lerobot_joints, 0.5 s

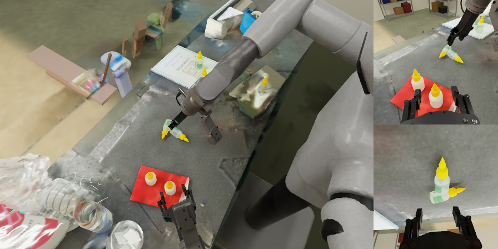R joints 103 -2 -114 -77 -9 -1 66, 479 76 82, 42 -4 -91, 8 100 -1, 55. L joints -53 117 97 -126 -71 -26 -21, 329 304 131, 77 -56 -31, -59 -81 0, 56. Camera 201 427 761, 30 -44 -84, -83 -56 0
{"right_j1.pos": 102.9, "right_j2.pos": -1.5, "right_j3.pos": -113.6, "right_j4.pos": -77.3, "right_j5.pos": -9.4, "right_j6.pos": -1.5, "right_j7.pos": 66.4, "right_grip.pos": 76, "left_j1.pos": -52.5, "left_j2.pos": 117.2, "left_j3.pos": 97.2, "left_j4.pos": -125.7, "left_j5.pos": -70.7, "left_j6.pos": -26.2, "left_j7.pos": -21.0, "left_grip.pos": 77}

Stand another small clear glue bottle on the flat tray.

{"right_j1.pos": 102.2, "right_j2.pos": -3.4, "right_j3.pos": -113.2, "right_j4.pos": -75.5, "right_j5.pos": -9.1, "right_j6.pos": -2.5, "right_j7.pos": 66.4, "right_grip.pos": 78, "left_j1.pos": -52.5, "left_j2.pos": 117.2, "left_j3.pos": 97.2, "left_j4.pos": -125.7, "left_j5.pos": -70.7, "left_j6.pos": -26.2, "left_j7.pos": -21.0, "left_grip.pos": 78}
